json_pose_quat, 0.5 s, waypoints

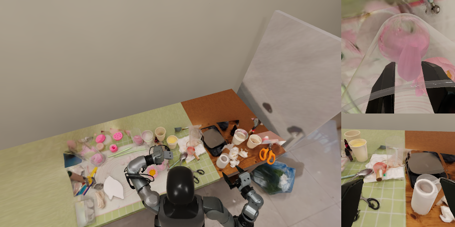R 176 -268 236, 87 42 -24, 43 -90 -2, 82. L 271 138 73, -2 1 -100, -99 -15 2, 29. Camera -110 37 1085, 62 3 -78, 4 -100 -1
{"right": {"position": [0.176, -0.268, 0.236], "rotation": [0.143, -0.771, -0.167, -0.598], "gripper": 0.082}, "left": {"position": [0.271, 0.138, 0.073], "rotation": [0.001, 0.760, -0.650, -0.011], "gripper": 0.029}}

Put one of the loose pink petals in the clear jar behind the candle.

{"left": {"position": [0.274, 0.135, 0.078], "rotation": [0.003, 0.757, -0.654, -0.002], "gripper": 0.032}}
